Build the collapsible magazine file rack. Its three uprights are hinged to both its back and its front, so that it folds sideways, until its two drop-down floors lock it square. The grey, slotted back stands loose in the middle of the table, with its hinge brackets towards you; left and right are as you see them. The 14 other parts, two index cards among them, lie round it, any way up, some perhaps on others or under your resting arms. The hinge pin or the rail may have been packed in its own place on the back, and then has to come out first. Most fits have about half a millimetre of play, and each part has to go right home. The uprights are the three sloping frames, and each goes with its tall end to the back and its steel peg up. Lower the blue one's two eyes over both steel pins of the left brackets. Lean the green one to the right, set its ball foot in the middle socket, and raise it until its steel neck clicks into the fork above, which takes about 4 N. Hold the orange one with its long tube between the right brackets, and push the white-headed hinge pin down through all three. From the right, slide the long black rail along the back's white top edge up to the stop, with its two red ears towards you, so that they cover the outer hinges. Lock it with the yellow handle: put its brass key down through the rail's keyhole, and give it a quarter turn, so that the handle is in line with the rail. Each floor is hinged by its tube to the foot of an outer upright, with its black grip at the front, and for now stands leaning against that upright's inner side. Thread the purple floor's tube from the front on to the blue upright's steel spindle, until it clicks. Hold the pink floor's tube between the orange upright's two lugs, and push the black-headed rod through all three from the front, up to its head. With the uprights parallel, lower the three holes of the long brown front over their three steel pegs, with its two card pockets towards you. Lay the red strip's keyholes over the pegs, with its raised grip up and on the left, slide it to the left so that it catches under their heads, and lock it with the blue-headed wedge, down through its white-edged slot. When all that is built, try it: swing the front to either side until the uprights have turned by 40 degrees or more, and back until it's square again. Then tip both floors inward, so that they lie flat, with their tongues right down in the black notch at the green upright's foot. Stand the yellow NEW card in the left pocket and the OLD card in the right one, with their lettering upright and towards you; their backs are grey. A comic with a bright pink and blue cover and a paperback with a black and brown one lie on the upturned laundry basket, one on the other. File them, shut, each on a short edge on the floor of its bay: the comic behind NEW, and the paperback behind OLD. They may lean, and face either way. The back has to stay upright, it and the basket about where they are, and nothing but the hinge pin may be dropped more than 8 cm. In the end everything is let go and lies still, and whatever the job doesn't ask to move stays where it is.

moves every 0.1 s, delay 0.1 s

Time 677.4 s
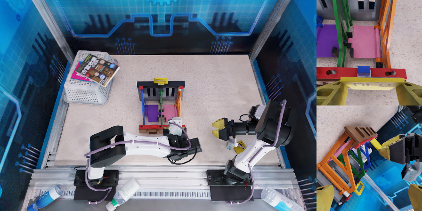C560 R562713340404527511474433430079 L515718342502559581600494501051

L492508505501500503490
L495506505
L496504504
L497503503
L497502502
